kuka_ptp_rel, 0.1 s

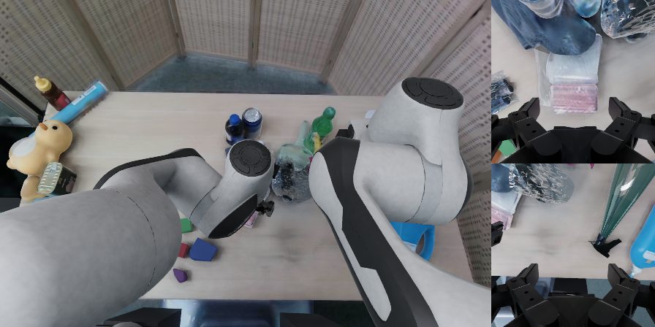R joints -13 -25 13 -150 5 115 -52, 347 -248 246, -18 0 -98, 5 -100 0, 85. L joints -28 9 -9 -143 4 152 -61, 371 -35 91, 0 1 -100, -41 -91 -1, 85. Camera 192 -26 854, 36 -1 -93, 3 -100 2

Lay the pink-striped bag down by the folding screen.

R: PTP_REL {A1 -0.04, A2 0.20, A3 0.04, A4 0.14, A5 -0.04, A6 -0.04, A7 0.04}
L: PTP_REL {A1 -0.07, A2 1.36, A3 0.22, A4 0.28, A5 0.35, A6 1.09, A7 -0.20}
L: GRIP(85.0)
